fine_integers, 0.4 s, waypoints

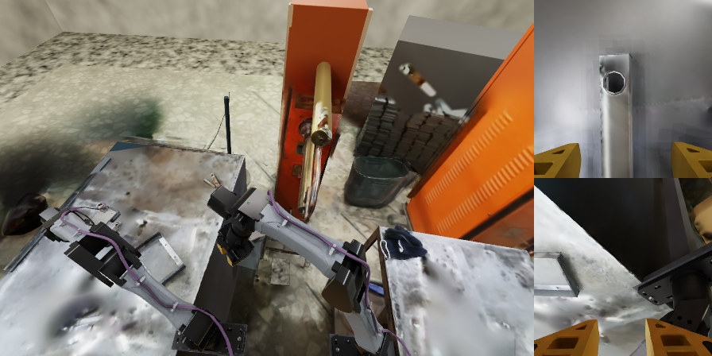R 177 189 182, -16 32 -93, -69 -71 -12, 23. L 283 678 23, 45 1 -89, -29 -95 -15, 46. Camera -94 67 852, 65 4 -76, 9 -100 2
17745,18920,18225,-26726,10537,4003,2307,28253,67831,2297,-29348,4889,-6995,4562

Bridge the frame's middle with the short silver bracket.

17736,18890,18230,-26732,10543,4002,2346,28745,67937,1861,-29292,4703,-6979,144
